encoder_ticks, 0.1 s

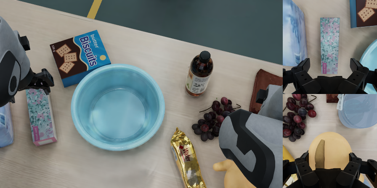R joints -16 7 18 -140 -4 146 -46, 488 -234 109, 0 1 -100, 9 -100 -1, 71. L joints 22 -10 -6 -153 -2 143 -63, 394 372 148, 0 0 -100, 59 -81 0, 85. Camera 122 -48 1037, 39 14 -91, 35 -94 0
1864,2131,2248,460,2006,3714,1528,71,2299,1936,1984,308,2030,3677,1335,85

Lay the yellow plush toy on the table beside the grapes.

1871,2168,2242,458,1982,3751,1548,31,2299,1936,1984,308,2030,3677,1335,85
